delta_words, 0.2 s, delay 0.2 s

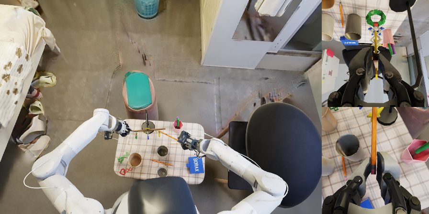R 130 1236 349, -73 58 36, 44 0 90, 7. L -164 1187 391, 50 87 4, -8 0 100, 8. Camera 1433, 2 91 42, 100 -2 0

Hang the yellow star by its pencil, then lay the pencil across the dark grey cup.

R right 46 down 1 near 31 ccw 1 tipleft 1 close 7 L right 1 near 1 tipaway 0 open 26
